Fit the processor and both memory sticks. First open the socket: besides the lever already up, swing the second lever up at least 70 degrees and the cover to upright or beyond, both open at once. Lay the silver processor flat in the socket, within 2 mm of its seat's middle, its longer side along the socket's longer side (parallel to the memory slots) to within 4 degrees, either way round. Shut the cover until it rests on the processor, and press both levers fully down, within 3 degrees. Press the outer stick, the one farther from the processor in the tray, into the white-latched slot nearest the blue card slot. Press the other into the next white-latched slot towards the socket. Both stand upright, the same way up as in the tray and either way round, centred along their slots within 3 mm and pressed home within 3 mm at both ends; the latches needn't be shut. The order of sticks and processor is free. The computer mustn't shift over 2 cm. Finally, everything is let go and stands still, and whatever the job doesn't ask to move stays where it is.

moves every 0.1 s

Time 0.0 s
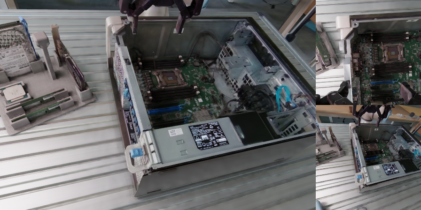C553 R511566343500600509598498521087

R504505502499513501460
R508509503499526501460
R512515505498541502460
R516519506497552502490
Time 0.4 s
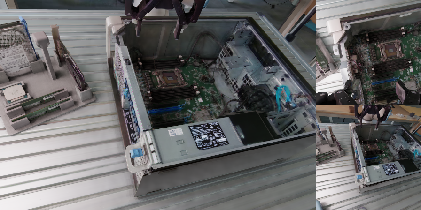C553 R512568344500600509600499503068

R518522507497560503460
R519523507496564503460
R519524508496566503467
R518525507496567503467
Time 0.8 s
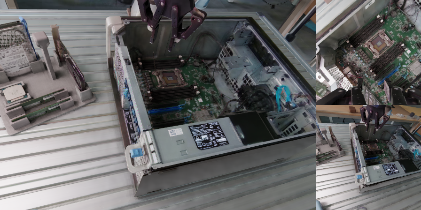C553 R517574345501600505588501453032

R517526507496567503476
R516527507496568503490
R514530506497560502500
R512533506497552502500
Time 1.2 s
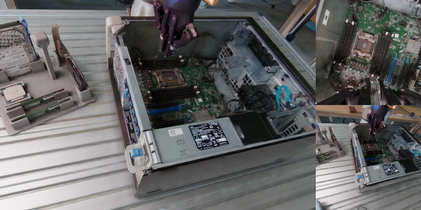C553 R520580347501600502551501414015

R509546506498536501500
R506558506499523501500
R502565505500512501500
R500569504500506500500
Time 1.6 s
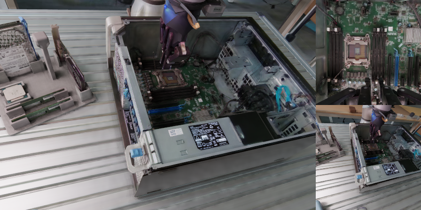C553 R522593348500600500529500404015

R498559503
R498549503
R498533502
R499520501
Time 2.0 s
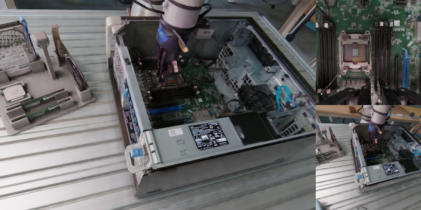C553 R522605349500600500527500404015

R499511501
R500505500
R500502500
hold
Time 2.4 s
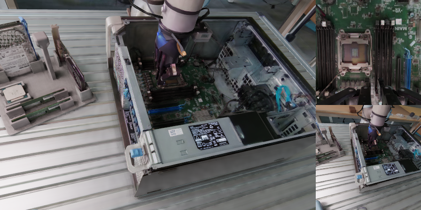C553 R522607349500600500527500404015

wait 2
R500505500
R500510501
R500516501
R500520501
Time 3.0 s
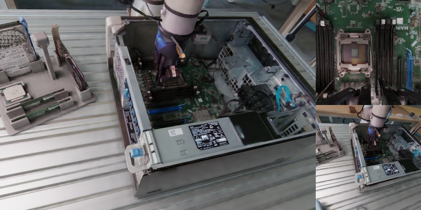C553 R522609349501600500527500404015

R500518501
R500516501
R500512501
R500510500
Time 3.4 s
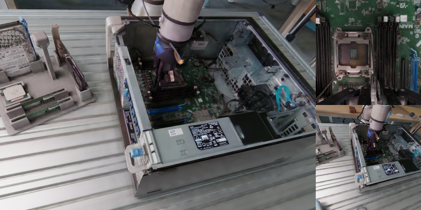C553 R522613349501600500527500404015

R500507500
R500505500
R500503500
hold
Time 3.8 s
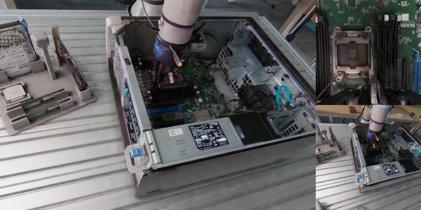C553 R522614349501600500527500404015

hold
hold
R500499500500500501486
R500499500500500501486
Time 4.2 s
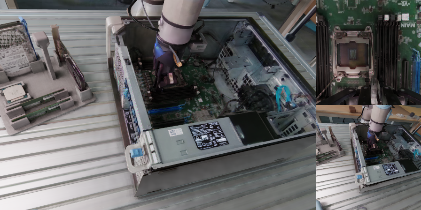C553 R522615349500600500527500404015

R500499500500500501486
hold
hold
hold
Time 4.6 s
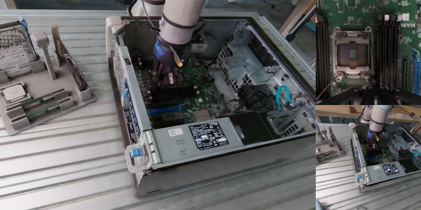C553 R522614349500600500527500404002

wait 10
R500498500
R500496500
R500492500
R501488500
R502485501
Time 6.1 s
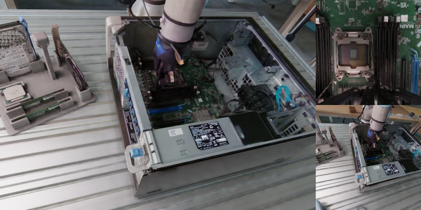C553 R522613349500600500527500404002

R503482501
R504481501
R505480502
R507481502
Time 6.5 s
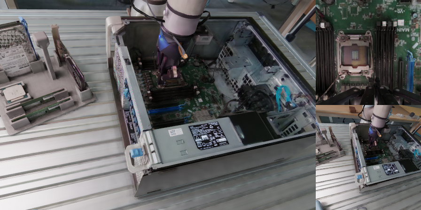C553 R523608350500600500527500404002

R508481502
R509481502
R510482503
R511482503
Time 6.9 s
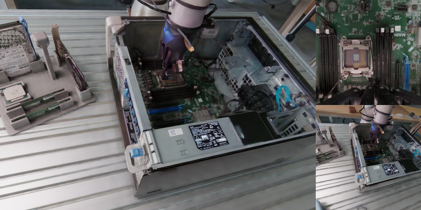C553 R525604350500600500527500404002

R512483503
R513484503
R514485504
R515486504
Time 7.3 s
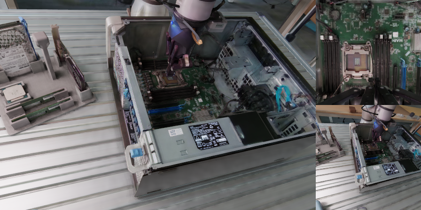C553 R528600351500600500527501404002

R516486504
R516487504
R517488504
R518489505
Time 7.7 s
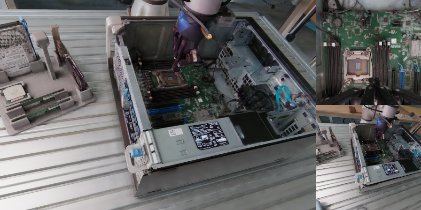C553 R532597352499600500527501404002

R518490505
R519491505
R519492505
R520494505
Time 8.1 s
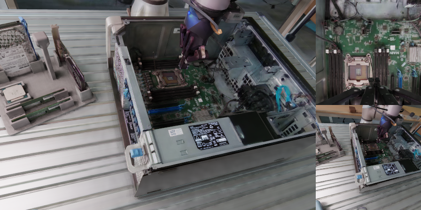C553 R536594353499600500527501404002

R520495505
R521496505
R521497505
R521498505
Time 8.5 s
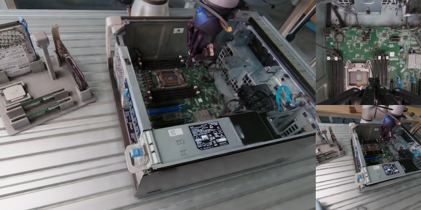C553 R540593355499600500527501404002

R521499506
R521500505
R520501505
R515502504
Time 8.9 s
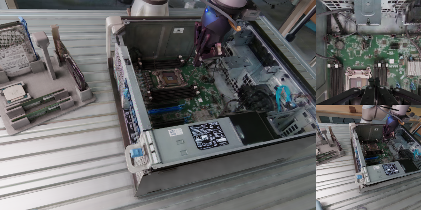C553 R545593356499600500527500404002

R510502502
R506501501
R503501500
R502501500500500499519
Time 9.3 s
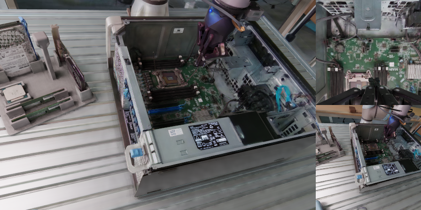C553 R547593357499600500527500404002

R501501500500500499519
R501501500500500499519
R501501500500500499519
R500501500500500500508
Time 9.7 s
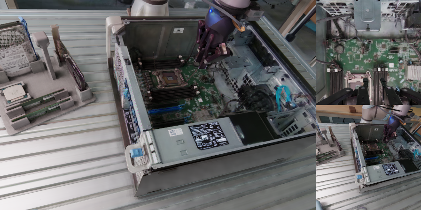C553 R547593356500600500527500404021

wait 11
R493499499
R486498498
R475500498500500500540
R468502500500500500540
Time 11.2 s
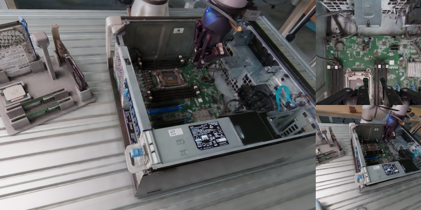C553 R545593356500600500527500404021

R461511505500500500540
R457519510500500500540
R457528513500500500534
R459535515500500500519
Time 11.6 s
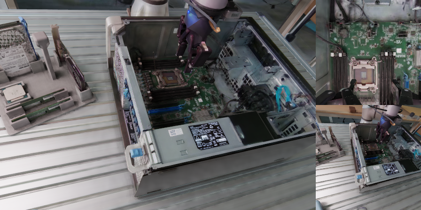C553 R535597358500600501527501404061

R467541513500500500507
R475545510500500500507
R484544507
R490542504
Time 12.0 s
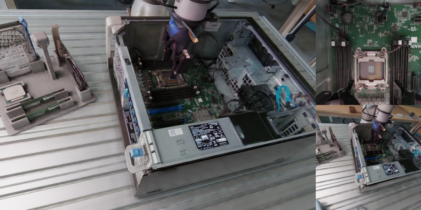C553 R528607360500600501527501404067

R495534503
R497527501
R499521501
R499517500
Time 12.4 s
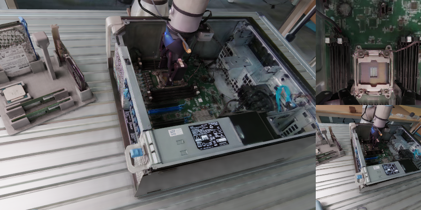C553 R527614361500600501527501404067

R499512500
R499508500
R500504500
R500502500
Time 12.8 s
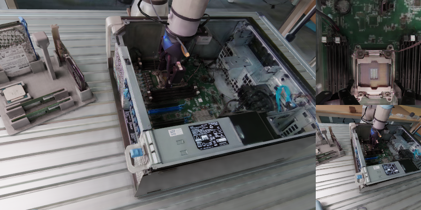C553 R527617361500600501527501404067

hold
hold
R500499500500500500478
R500499500500500500478
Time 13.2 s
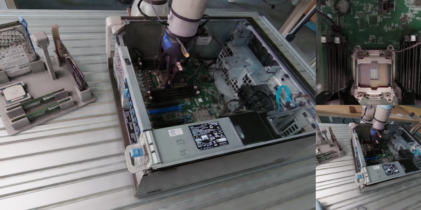C553 R527617361500600501527501404067

R500499500500500500478
hold
R500499500500500500486
R500499500500500500486
R500500500500500500486
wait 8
R500498500
R500495500
R501490501
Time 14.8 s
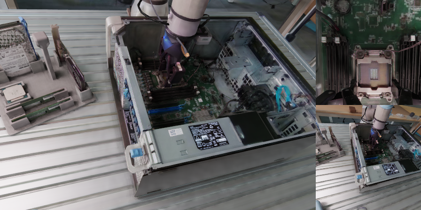C553 R527617361500600500527501404060

R502486501
R504483501
R505481502
R507480502
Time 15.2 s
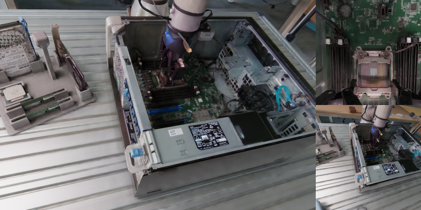C553 R528613361500600500527500404060

R509480503
R511481503
R513482504
R514483504
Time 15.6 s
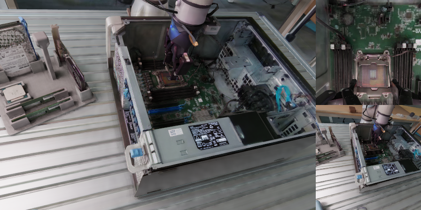C553 R530609362500600500527500404060

R516484505
R517486505
R518488505
R518490505
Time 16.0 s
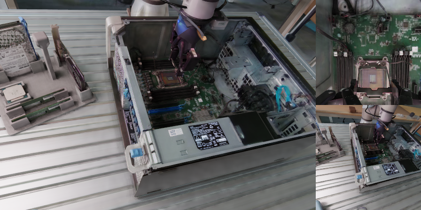C553 R534605363500600500527501404060

R518491505
R514494504
R510496503
R506497502
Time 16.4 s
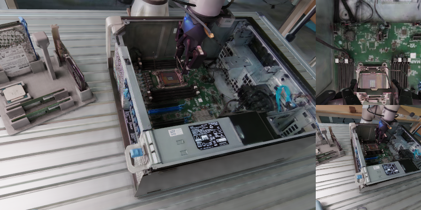C553 R537604364500600500527501404060

R503498501
R502499501500500500514
R501499500500500500508
R501499500500500500508
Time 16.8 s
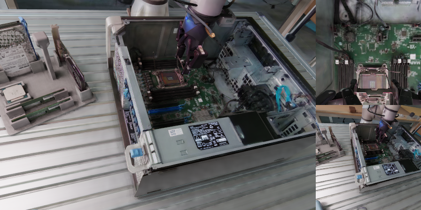C553 R538604364500600501527501404062

R501499500500500500508
hold
hold
hold
